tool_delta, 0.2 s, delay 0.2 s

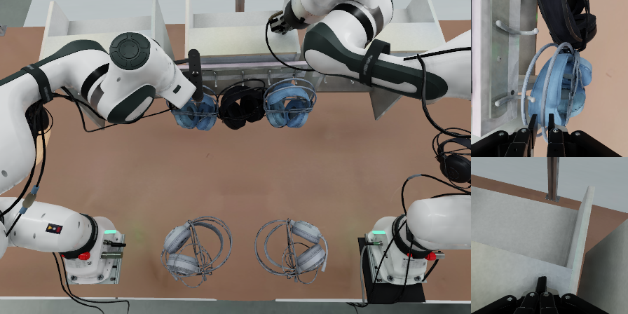R 131 621 623, -15 88 45, 95 0 32, 1. L -176 712 480, 4 93 37, 8 37 -92, 17. Camera 1048, -1 93 36, 100 1 0

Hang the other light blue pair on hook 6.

R488487452503492485521 L461525417485504489500
